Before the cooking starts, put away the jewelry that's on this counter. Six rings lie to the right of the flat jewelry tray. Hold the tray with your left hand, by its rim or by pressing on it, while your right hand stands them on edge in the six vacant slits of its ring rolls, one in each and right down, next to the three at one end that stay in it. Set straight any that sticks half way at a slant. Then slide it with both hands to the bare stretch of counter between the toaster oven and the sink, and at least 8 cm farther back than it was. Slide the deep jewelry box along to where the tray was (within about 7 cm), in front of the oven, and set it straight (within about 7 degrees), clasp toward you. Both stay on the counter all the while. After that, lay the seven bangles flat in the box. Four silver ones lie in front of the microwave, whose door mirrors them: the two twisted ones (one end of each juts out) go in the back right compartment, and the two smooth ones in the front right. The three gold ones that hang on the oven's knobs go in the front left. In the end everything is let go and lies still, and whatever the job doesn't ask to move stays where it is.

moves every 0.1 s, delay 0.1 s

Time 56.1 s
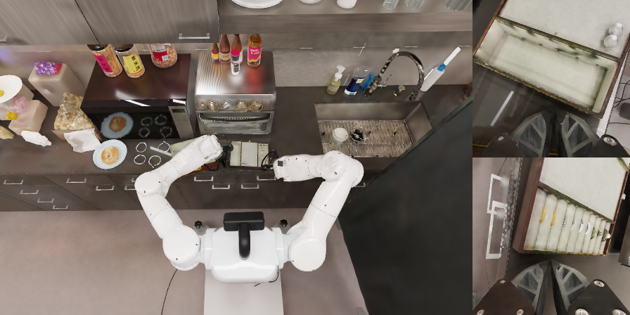C562 R550806408488582556483443580000e589687340 L489808412529593521534511407000e418733341

L505493504
L505494504
L503495504
L502497502
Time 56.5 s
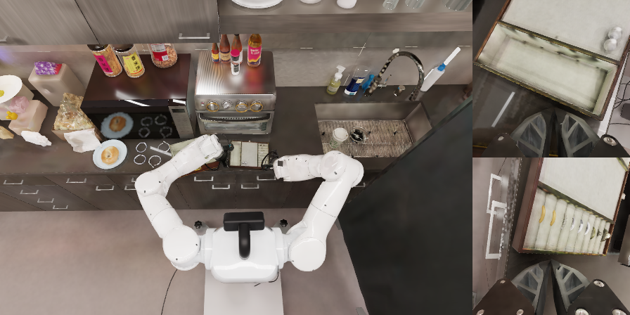C562 R550806408488582556483443580000e589687340 L490807412529593522534512407000e419732341

L501498501
hold
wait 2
R495499499 L503499502
R491498498 L506498504
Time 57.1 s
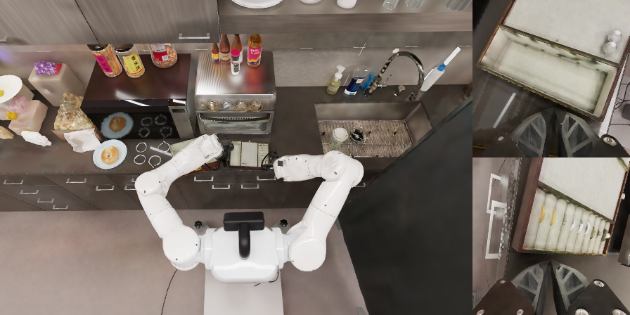C562 R550806409488582556483443580000e589687340 L491807413530593523533512407000e419732342

R491499499 L510499503
R496500500 L512500501500499499500
R507501501 L517501500501498497500
R515500502 L524501498501499496500e507502504
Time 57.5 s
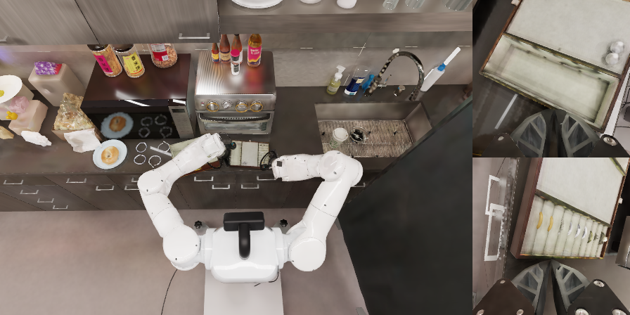C562 R549806409489582557483442580000e589686340 L493806415529593524534514407000e421733343

R525500503 L535501496502499494500e511505505
R531499505 L540501497503498494500
R536499506 L546501496503498492500
R540499506 L549500496504498492500
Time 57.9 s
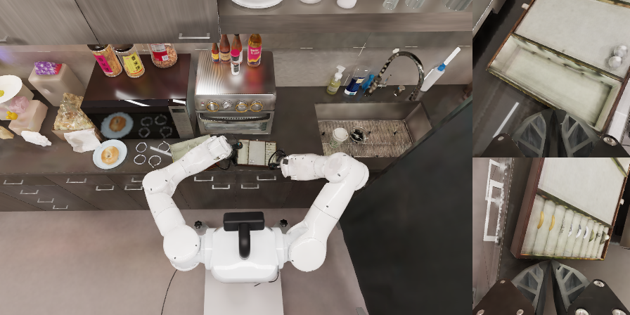C562 R561806410488582556483443580000e593686337 L505806417534589532541516410000e425737345

R541499506 L550500496504497492500
R541499507 L551501495503497491500
R541499507 L551501496503497491500e524513505
R540499507 L550500497504497491500e526510505
